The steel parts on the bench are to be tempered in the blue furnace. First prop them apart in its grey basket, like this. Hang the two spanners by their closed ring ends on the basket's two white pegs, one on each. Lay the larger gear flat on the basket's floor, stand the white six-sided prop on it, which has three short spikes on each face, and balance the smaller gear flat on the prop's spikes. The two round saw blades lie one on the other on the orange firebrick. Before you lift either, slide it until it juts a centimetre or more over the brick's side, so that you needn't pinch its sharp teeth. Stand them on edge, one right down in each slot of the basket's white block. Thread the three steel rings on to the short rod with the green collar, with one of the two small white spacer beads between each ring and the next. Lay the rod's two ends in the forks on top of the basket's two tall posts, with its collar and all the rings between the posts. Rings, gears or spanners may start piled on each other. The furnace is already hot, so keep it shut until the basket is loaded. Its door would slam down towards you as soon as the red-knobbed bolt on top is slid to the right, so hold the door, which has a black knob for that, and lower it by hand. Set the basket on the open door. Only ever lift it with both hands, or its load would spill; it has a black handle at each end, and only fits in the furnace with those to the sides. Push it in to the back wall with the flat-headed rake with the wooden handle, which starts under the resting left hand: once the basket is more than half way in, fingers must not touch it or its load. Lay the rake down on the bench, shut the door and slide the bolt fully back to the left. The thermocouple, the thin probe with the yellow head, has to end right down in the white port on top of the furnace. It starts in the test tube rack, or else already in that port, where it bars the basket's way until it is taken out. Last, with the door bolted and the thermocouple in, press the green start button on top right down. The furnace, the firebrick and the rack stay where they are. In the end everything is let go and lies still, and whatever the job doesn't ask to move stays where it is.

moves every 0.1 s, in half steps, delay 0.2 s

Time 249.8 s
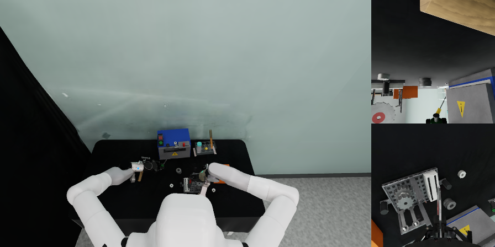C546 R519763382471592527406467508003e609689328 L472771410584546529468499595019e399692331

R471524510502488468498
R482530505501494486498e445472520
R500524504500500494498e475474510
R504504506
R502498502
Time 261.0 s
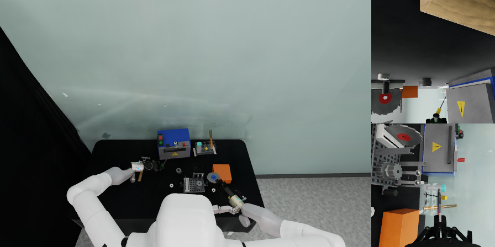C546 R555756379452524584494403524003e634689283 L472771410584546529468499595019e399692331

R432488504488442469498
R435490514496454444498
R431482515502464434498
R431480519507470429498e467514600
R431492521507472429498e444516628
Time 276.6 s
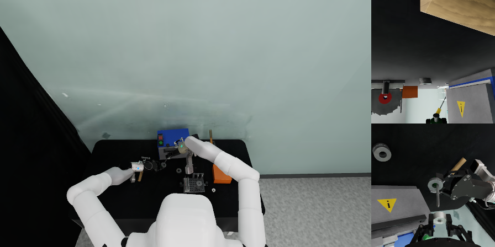C546 R481748414441579515427456448021e573684346 L472771410584546529468499595019e399692331

R502500504
hold
hold
R498508500
R494516500502500502490
R492522497
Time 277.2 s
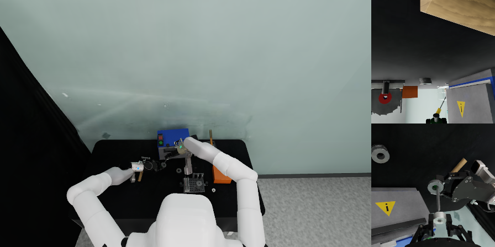C546 R480750414441579515427456448021e571685346 L472771410584546529468499595019e399692331

R490524495
R484532493
R481542491
R479546491
R479544491
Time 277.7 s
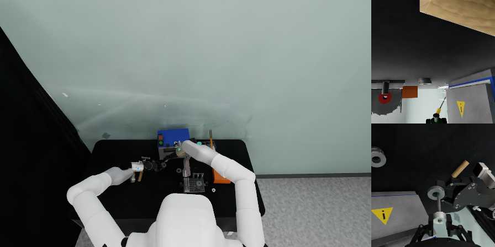C546 R477756414440579516427456448021e570688346 L472771410584546529467499595019e399692331

R488526495
R498510496
R502500500500500500514
R502500502500500500510
R500500502500500498508
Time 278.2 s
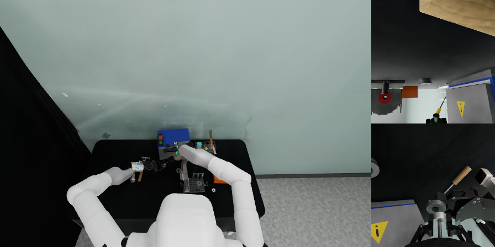C546 R474762412440579516428455448022e566691346 L472771410584546529467499595019e399692331

hold
hold
hold
R512474505
R525450508
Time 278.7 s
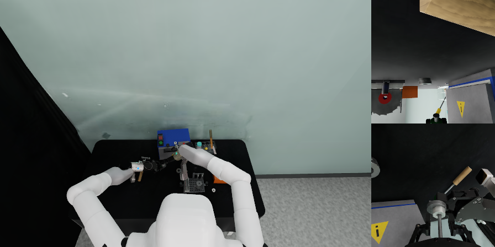C546 R474763412441579515427456448030e567691346 L472771410584546529468499595019e399692331

R539428515
R545424515
R569474509507512489500
R590528502513520481500
R579580487516526471518
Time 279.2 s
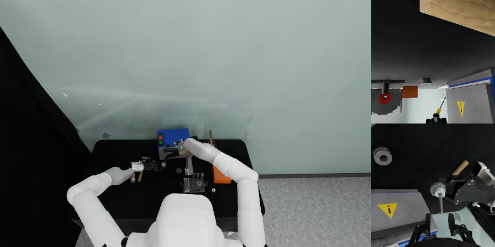C546 R483751415443580517425458449030e573686346 L472771410584546529468499595019e399692331

R561610484518534463518
R524618474516530465512
R507612478514528469500
R495584480511518477500
R491560487507512484500
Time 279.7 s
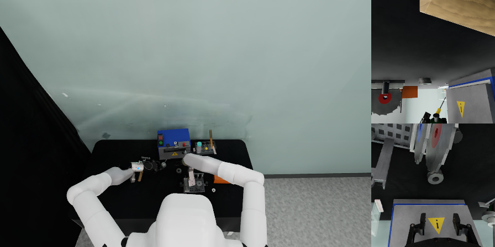C546 R500771415475587543406489468048e580690344 L472771410584546529468499595019e399692331

R498530496503508492500
R496512496
hold
hold
hold
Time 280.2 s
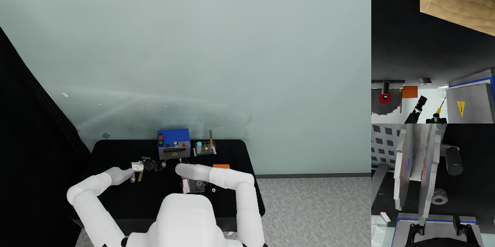C546 R499781413487587549403499476048e572696345 L472771410584546529468499595019e399692331

hold
R496528506
R495552512
R499554508
R501542508
R500522506
R500508502
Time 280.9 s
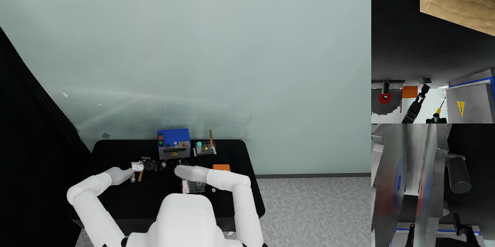C546 R498789415487587549403499476048e569700345 L472771410584546529468499595019e399692331

R498500500500500500460
R498500500500500500460
R500500500500500500464
R500500500500500500465
R500500500500500500465
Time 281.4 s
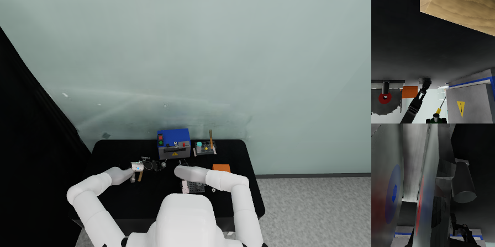C546 R498791415488587549403500476036e567701344 L472771410584546529468499595019e399692331

R500500500500500500465
R500476500
R500450500500498502490
R502414504499490514490
R506396506496482526490
R499378510496476534490
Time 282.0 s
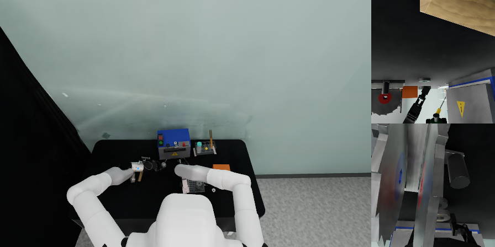C546 R498785414485587547404497474036e571698345 L472771410584546529468499595019e399692331

R487368509497474540490e575462483
R468368508497474540490e549474487
R454376509497474538490
R438412508498480528490
R437448510499490518490
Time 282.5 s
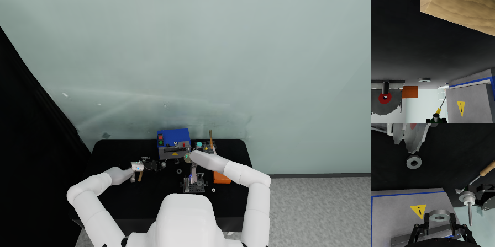C546 R492756414448578535418466454035e587689343 L472771410584546529468499595019e399692331

R446490500499494510490
R466514498
R486516499
R494506498
hold
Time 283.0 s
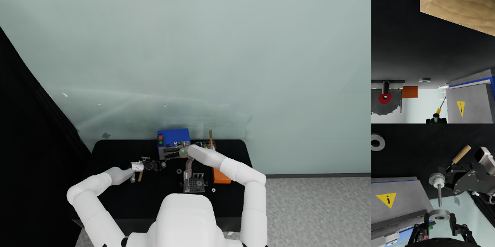C546 R481749415436571529427456448035e582688344 L472771410584546529468499595019e399692331

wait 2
R498506498
R494512496502500502490
R490522495
R488530493
R484534493
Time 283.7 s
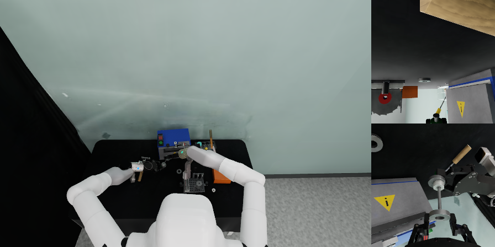C546 R480751415436570530427456448035e581690344 L472771410584546529468499595019e399692331

R484536493
R483538491
R483538491
R490524495
R496508498
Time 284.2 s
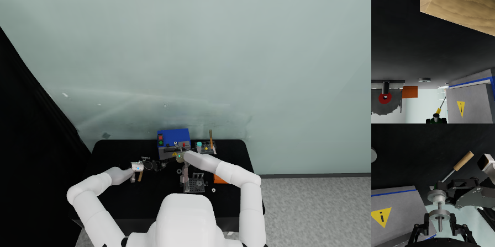C546 R476759413436570530427456448035e578693344 L472771410584546529468499595019e399692331

R500500502500500498514
R500500500500500498510
R500498500500500500508
hold
hold
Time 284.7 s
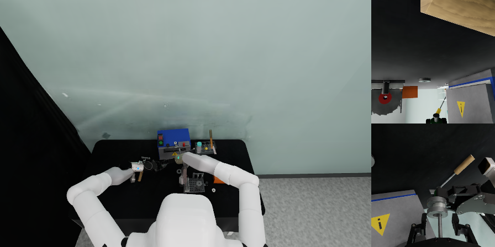C546 R475761413436571530427456448044e577694345 L472771410584546529468499595019e399692331

hold
R512476503
R524452506
R541432513
R547428513
R580460501502500496489
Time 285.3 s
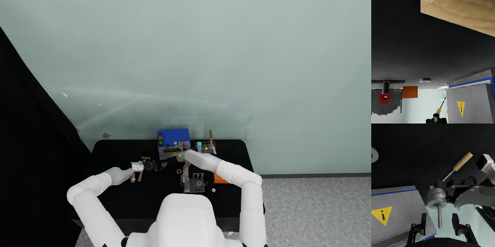C546 R478755413436571529427456448044e581692344 L472771410584546529468499595019e399692331

R607494487501500492489
R623524474501500486492
R618532464501500484500
R613540454499500482500
R611546453499500480500
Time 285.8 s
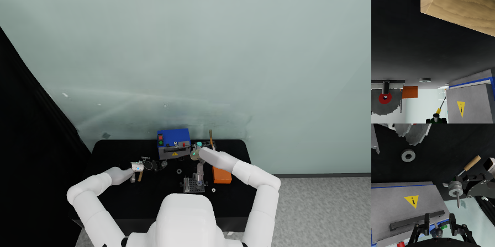C546 R501751411440574530424461447034e597686338 L472771410584546529468499595019e399692331

R607550449499498480500e561508450
R607552447499500478500e559510448
R602556443499500478500
R598558441499498478500
R594566438498500474500
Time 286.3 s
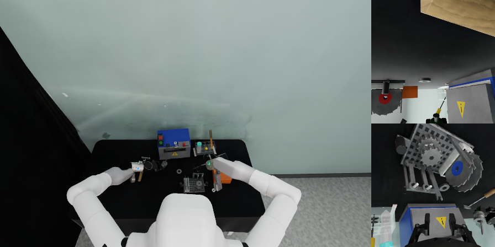C546 R529762399455584530419475447033e613686326 L472771410584546529468499595019e399692331

R590570434498500474500
R576570433498498476500
R570568437498500476500
R547550451497500482500
R534536464497500486500
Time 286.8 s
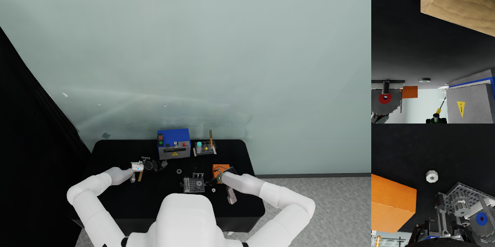C546 R551778384474592530416494447033e622687315 L472771410584546529468499595019e399692331

R517520481499500492500
R505510490
R502502498
hold
hold
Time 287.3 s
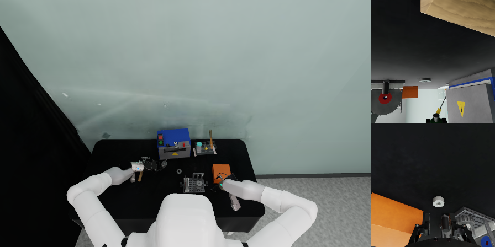C546 R557784378482594529415500447033e623688313 L472771410584546529468499595019e399692331

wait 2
R498528504
R495554508
R494554502
R496542502
R496522502
R498508500
R498500500500500502467
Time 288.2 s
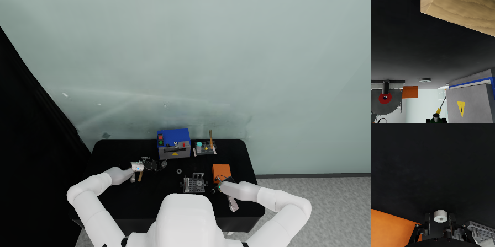C546 R556793380482594529415500447033e621692316 L472771410584546529468499595019e399692331

R498500500500500502467
R500500500500500500479
R500500500500500500480
R500500500500500500480
R496474500
R492448501498500502490
R457424515499498512490
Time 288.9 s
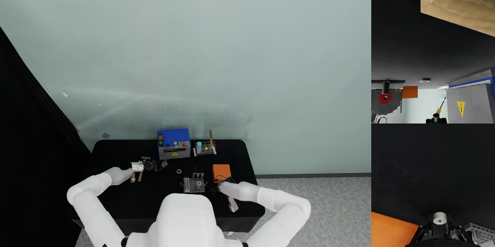C546 R556794379482594529415500447021e620692316 L472771410584546529468499595019e399692331

R427414525497498520490
R404410530495498522490
R396410537496498524490
R391414545495498522490
R393422549495498520490
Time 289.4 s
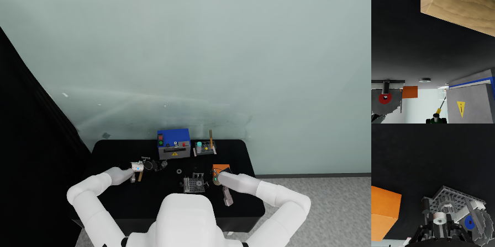C546 R541776382469592524417485447021e618688320 L472771410584546529468499595019e399692331

R389426555497498520490e442500556
R390430557495500520490e435502554
R388436558495500520490
R388440560495498518490
R388448567497498516490
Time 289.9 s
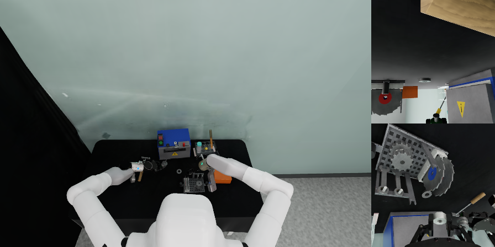C546 R516759393453586519421469447021e607687332 L472771410584546529468499595019e399692331

R387454576497500514490
R404472570497500508490
R418482566498500506490
R447502542
R465518516e458496507
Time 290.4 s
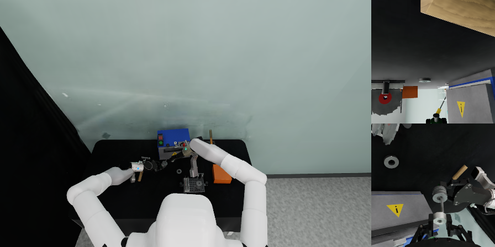C546 R486748411442580514427456448021e581686345 L472771410584546529468499595019e399692331

R486516503e486494503
R498506500
R500496504
R500496502
R500496502
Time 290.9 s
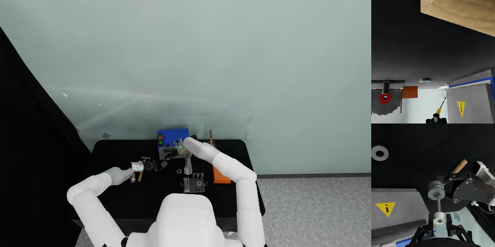C546 R480751414441580514427456448021e571686346 L472771410584546529468499595019e399692331

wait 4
R496506498
R494512498502500502490
R492520497
R493524492
R489528493
R488532493
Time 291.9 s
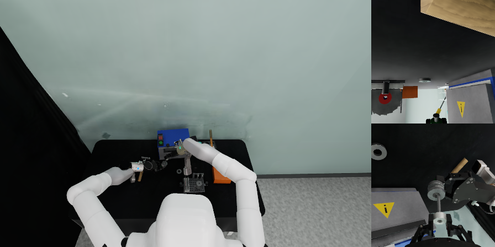C546 R479752414440579516427456447021e571687346 L472771410584546529468499595019e399692331

R483536491
R484538493
R488526495
R496512496
R500504500500500500514
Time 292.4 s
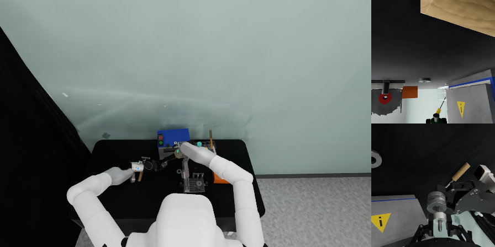C546 R476759413440579516427456447021e568690346 L472771410584546529467499595019e399692331

R500504498500500500510
R500504498500500500507
R502504498
hold
Re498492500
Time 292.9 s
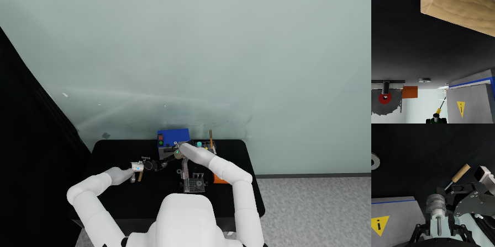C546 R475760413440579515428455447030e568691346 L472771410584546529468499595019e399692331

R510478505e508478501
R523452509
R540442503502502498500
R553446490502504496500
R565502476509514485518
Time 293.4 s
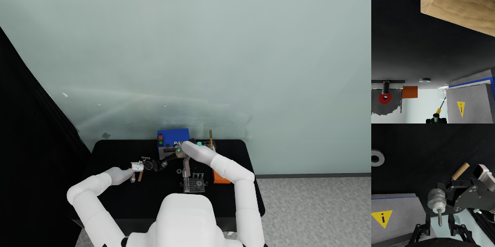C546 R479755413441579516427456448030e571688346 L472771410584546529468499595019e399692331

R572556467514524475518
R558600464514528469512
R549616479516530467500
R530614492514526469500
R516606501512524471500
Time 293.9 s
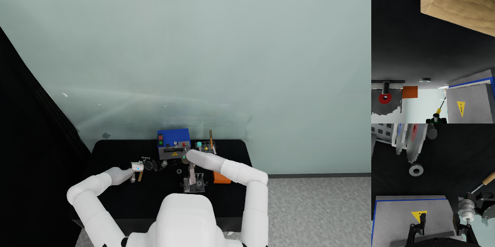C546 R495763411463586536411478460047e583687344 L472771410584546529468499595019e399692331

R506578506509518479500
R504558504505512486500
R506528506503508492500
R502512498
hold
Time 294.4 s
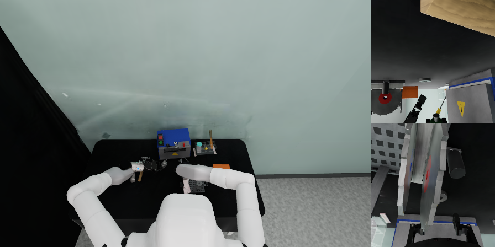C546 R499782412486586549403499475047e573696345 L472771410584546529468499595019e399692331

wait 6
R496526506
R495550514
R499554510
R500542506
R500522504
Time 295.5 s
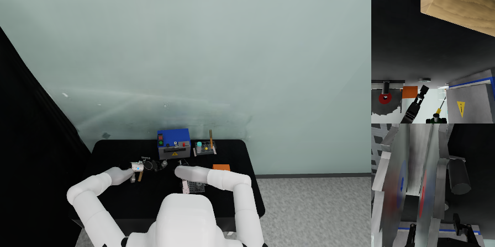C546 R499789414488586549403500476047e569699345 L472771410584546529468499595019e399692331

R500510500
R500502500498500500460
R500502498498500500460
R498502498500500500464
R498500498500500500466
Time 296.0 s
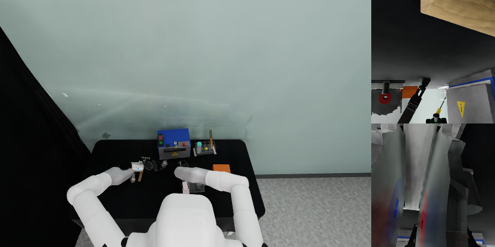C546 R499793415488587549403500476036e567701344 L472771410584546529468499595019e399692331

R500500498500498500466
R500500498500498500466
R500476500498500502490
R500450498
R496414494501490514490
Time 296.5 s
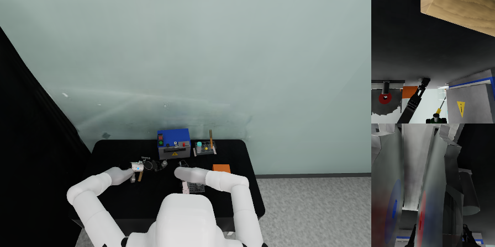C546 R499793414488587548403500476035e569701344 L472771410584546529468499595019e399692331

R491394483500480526490
R489378485496476534490
R477368487497474538490e581464481
R464364502497474540490e555472484
R453370511497474540490
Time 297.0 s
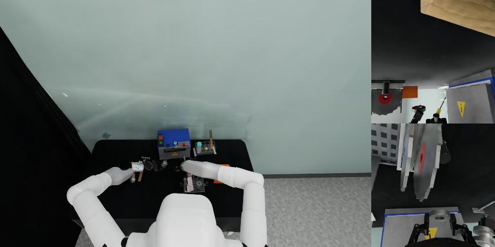C546 R495771410465584541409480462035e582692344 L472771410584546529468499595019e399692331

R448402531498482530490
R449438545499488520490
R456482531501492510490
R473510516
R486516503
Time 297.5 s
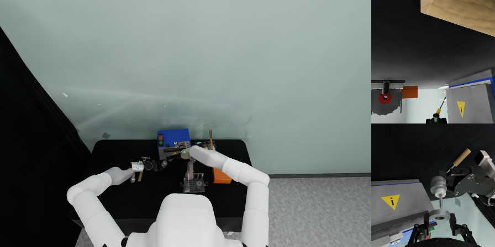C546 R483748414437572529426456448035e585687343 L472771410584546529468499595019e399692331

R496506500
hold
hold
R498504500
R494510500504502502490
R490520497
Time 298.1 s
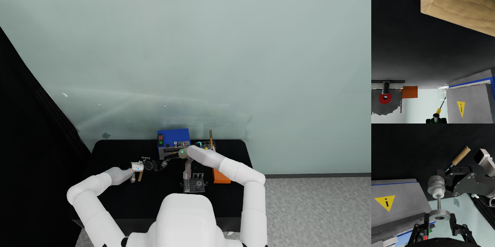C546 R480750415436571529427456448035e581689344 L472771410584546529468499595019e399692331

R489528493
R488530495
R486532495
R490520497
R496508498
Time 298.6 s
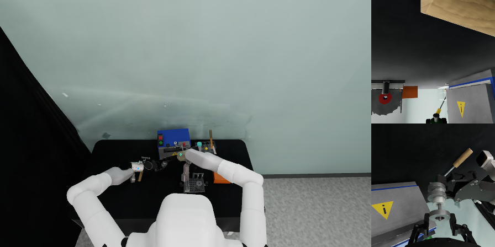C546 R477755414436570531427456448035e580691344 L472771410584546529468499595019e399692331

R500500500500500500514
R500500500500500500510
R500500500500500500508
hold
hold
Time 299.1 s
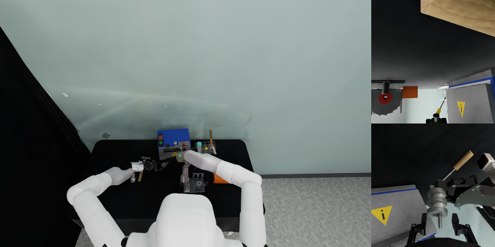C546 R477757414436570531427456448044e579692344 L472771410584546529468499595019e399692331

hold
R510478503
R520456507
R547440513
R565438510
R591444506 L525496486488486507490
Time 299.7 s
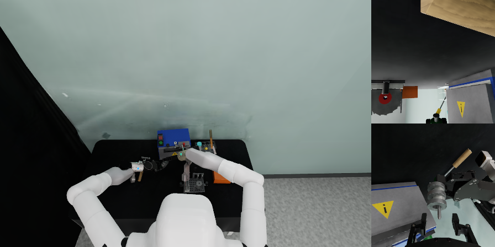C546 R480752414436571530427456448044e582690344 L472771410584546529468499595019e399691330

R604450501 L550492473475470512490
R614456502 L583478452465460514490
R614456502 L597474446457452519490
R614456500 L612468435453450519490
R614456500 L616466436455450521490
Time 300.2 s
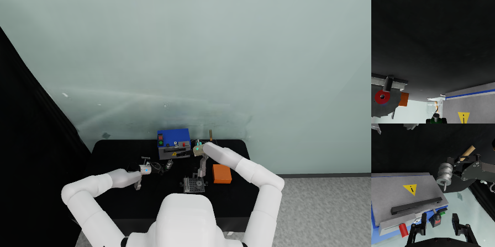C546 R503740414436571530427456448044e599683337 L481771405569562539442514581019e398685330

R606458501 L620468434455452521490
R598462504 L620470436453452521490
R582468503 L616472440455452521490e627508572
R570474503 L613472448457450521490e640508561
R538486501 L595488456461460517490
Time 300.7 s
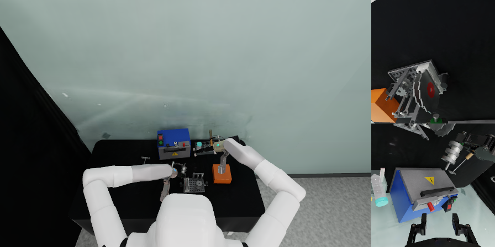C546 R529731414436570530427456447044e612679327 L507766389534589531408524531019e414681342

R516494501 L576502467465470512490
L537522490472482508490
L514534501478496501490e540502505
L498524504488500501490e516494503
Re498490500 L495508508
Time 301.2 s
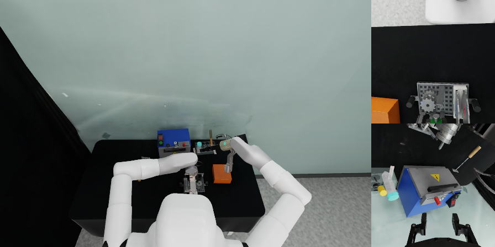C546 R536728414436570531427456448044e615677324 L525766380517598507402517498019e440684351

Re498490500 L498498504
hold
hold
hold
hold
